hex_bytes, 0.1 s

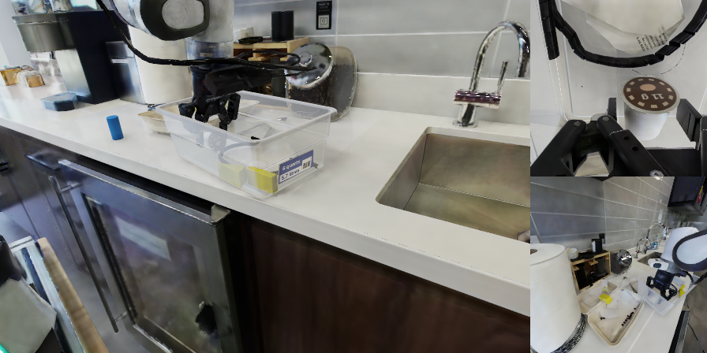R -135 243 674, -14 98 15, -73 0 -69, 59. Camera 273, -3 46 89, 100 6 0

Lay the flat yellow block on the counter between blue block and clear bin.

8017FC7AA800800800520
